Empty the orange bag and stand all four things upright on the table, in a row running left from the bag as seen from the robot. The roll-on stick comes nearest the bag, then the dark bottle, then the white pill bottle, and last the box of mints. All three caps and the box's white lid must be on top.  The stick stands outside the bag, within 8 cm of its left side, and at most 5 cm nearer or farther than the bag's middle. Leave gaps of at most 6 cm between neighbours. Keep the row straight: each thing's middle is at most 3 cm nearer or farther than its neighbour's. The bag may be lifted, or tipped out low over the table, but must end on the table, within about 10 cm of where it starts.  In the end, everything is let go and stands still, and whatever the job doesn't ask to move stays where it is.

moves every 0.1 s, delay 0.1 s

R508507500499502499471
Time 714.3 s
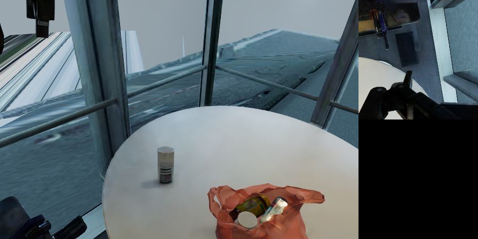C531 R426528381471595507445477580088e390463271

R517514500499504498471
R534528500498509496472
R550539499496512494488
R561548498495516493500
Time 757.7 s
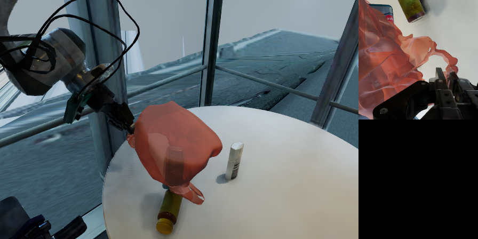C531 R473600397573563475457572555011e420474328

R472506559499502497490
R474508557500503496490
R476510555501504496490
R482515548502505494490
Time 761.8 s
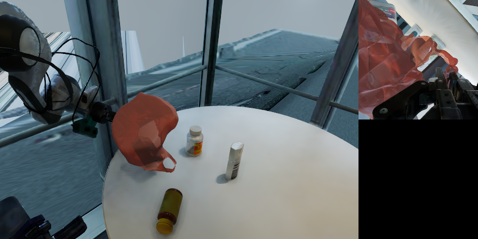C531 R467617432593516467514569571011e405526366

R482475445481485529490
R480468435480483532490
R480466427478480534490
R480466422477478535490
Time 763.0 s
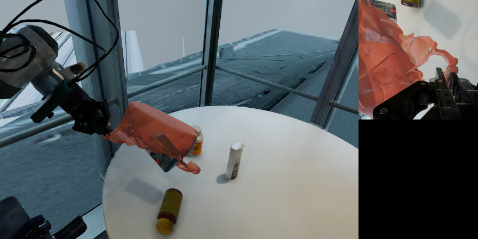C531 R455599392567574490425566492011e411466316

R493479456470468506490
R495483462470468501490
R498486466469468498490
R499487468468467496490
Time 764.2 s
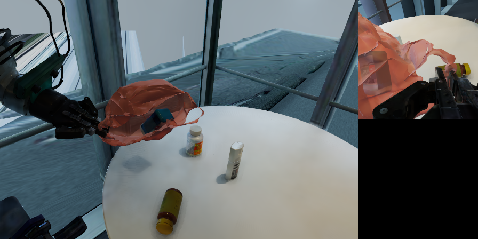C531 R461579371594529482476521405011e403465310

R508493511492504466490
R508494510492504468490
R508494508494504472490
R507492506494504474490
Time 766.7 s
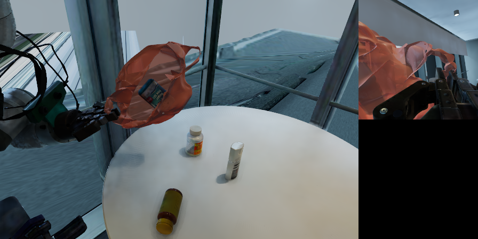C531 R466570375588460476482518403011e409491349

hold
R500502499
R500502499
hold
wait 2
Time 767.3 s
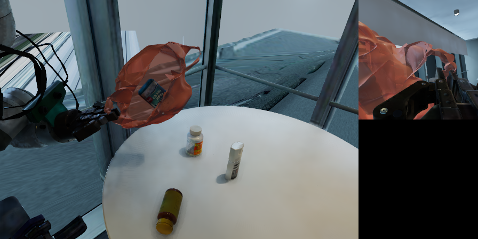C531 R466570375589460476482518403011e409490349

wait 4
R498510497502500502490
R497521493504500505490
R494538488508501509490
R491550484511501512490
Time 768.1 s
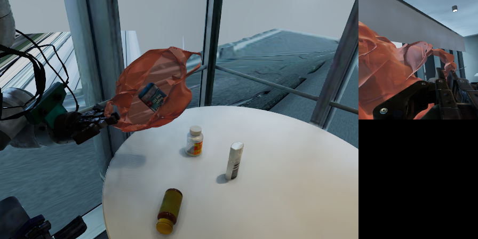C531 R465573374590464474480519404011e409490349

R489559482512501513490
R489563481513501514490
R491564483516502514490
R492563485520503516490
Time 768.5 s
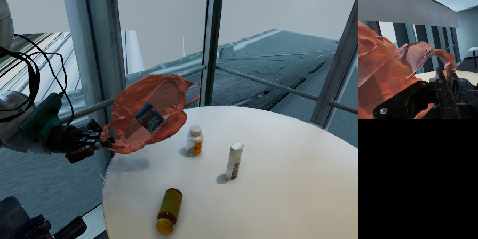C531 R462591368594484470475529408011e410491350

R495553491523505516490
R497543496526506515490
R498533500527508515490
R498525503528508514490
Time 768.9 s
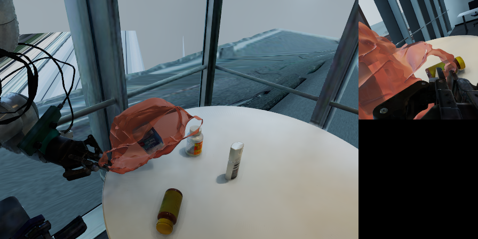C531 R460607367593508465465545418011e413491349

R499520506529508513490
R499517506529508512490
R500514506528507509490
R501511506527507506490
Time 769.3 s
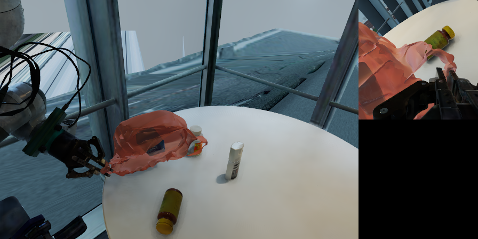C531 R459613370589529464454559434011e416486345

R502509507525507503490
R503509509524507501490
R505508512524507499490
R507507513524507497490
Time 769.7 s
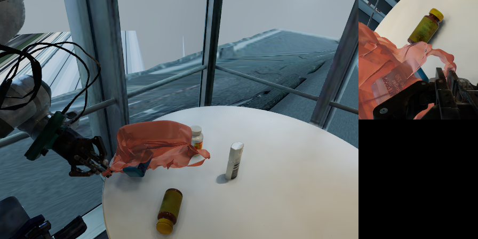C531 R459616372585542466447572455011e417483341

R510507515524507497490
R511507517524506496490
R513508519524506496490
R514508520523506496490
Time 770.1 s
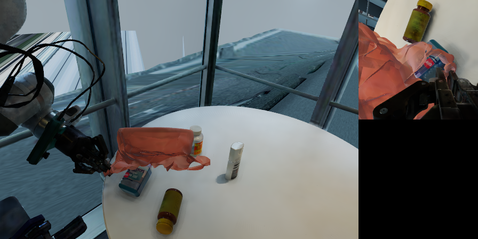C531 R459618376583547470446582479011e418482339

R515508522524505496490
R517507524524505496490
R519506526524505497490
R520505527524504497490
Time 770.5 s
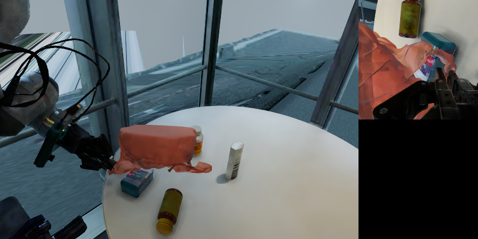C531 R461619381583550476449586503011e419481339

R519496525521503499490
R518486522518502500490
R513474516512500502490
R510464510507499502490
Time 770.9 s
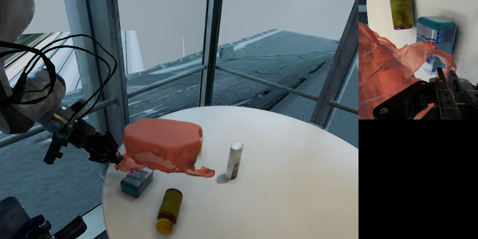C531 R465618387582554482450583522011e419480337

R507460503503498503490
R504460497500497504490
R502466495498498504490
R501472494498498504490
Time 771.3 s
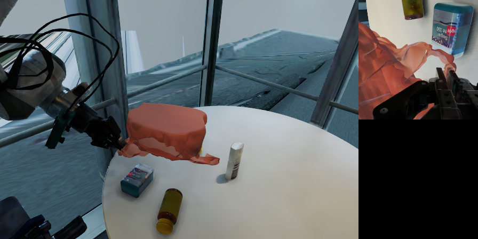C531 R466607390581557486448581527011e417473328

R501484494497499503490
R502493495497499502490
R503500496497499501490
R503504497497499501490
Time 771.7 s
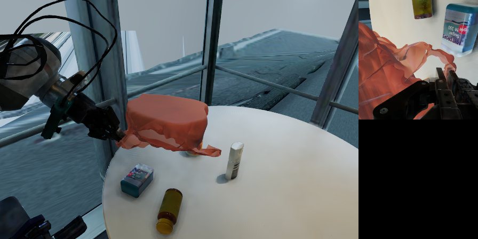C531 R466600389580558487446580526011e414469322

R503504498
R503504499
R503503500
R503503501
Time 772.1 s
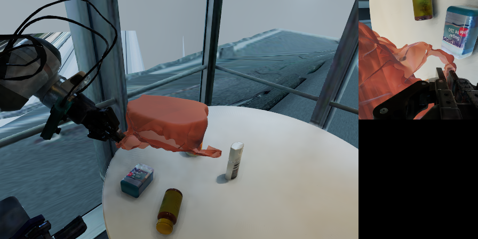C531 R466601388580559486445580525011e415469321

R501503501
R500503502
R500503503
R500502503
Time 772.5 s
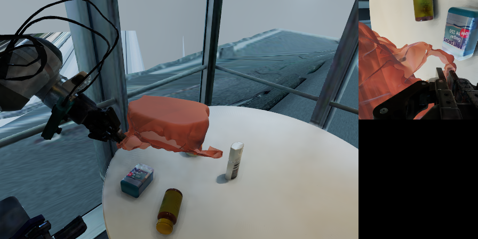C531 R467601388579559486445580524011e415469321

R501502503
R501500503
R501500503
R502499503
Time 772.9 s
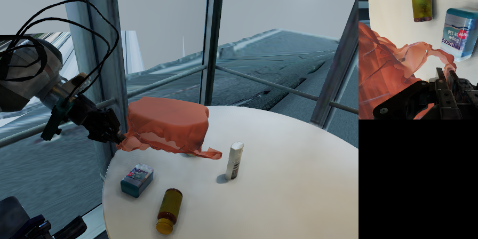C531 R466601388579559485445580524011e415469322

R501499502
R501499502
hold
hold
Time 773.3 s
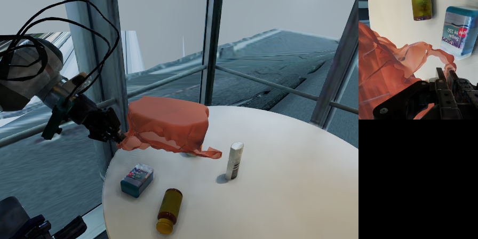C531 R467601389579559486445580524011e415470322

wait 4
R507499490498500500490
R513498481495499501490
R526497462489498503490
R537496445484496504490
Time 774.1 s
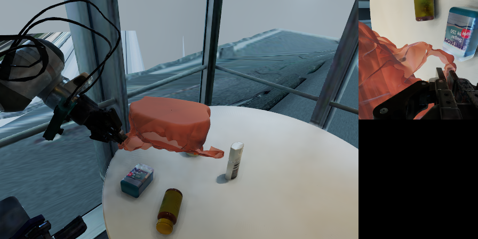C531 R469601387580559484445581521011e416469322

R545492432481495506490
R547489425480494507490
R546486422480493507490
R543485421480493507490
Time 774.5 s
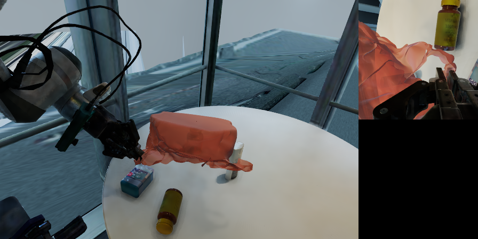C531 R483602369578557474441581503011e419468317

R542485423478492507490
R542485425477491507490
R545481431472488507490
R548477436467485507490
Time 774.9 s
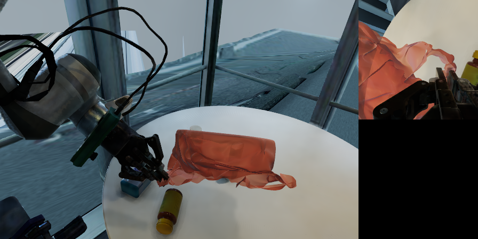C531 R500598347578553466438576478011e420465309

R548471448463481506490
R547467458461479505490
R544464467460478504490
R542462474459477504490
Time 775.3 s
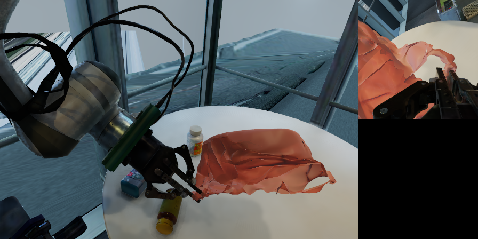C531 R519590332583541463445553436011e422465304

R541461478459477504490
R542461480459477504490
R541463483458478502490
R540466486458479501490
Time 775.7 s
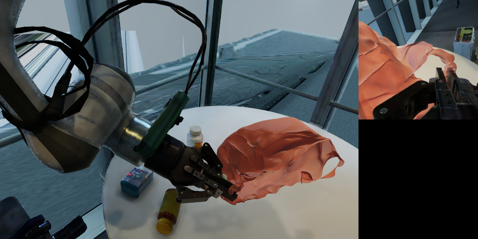C531 R532581327590529469462522410011e423464301

R535473492458482500490
R532478497459484499490
R529486505460486497490
R528494511460487495490
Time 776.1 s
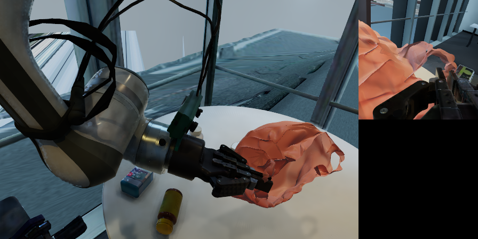C531 R543572326596515478481481404011e425465300

R526502516460489493490
R526507520460491492490
R524510523462492492490
R522511525464492491490
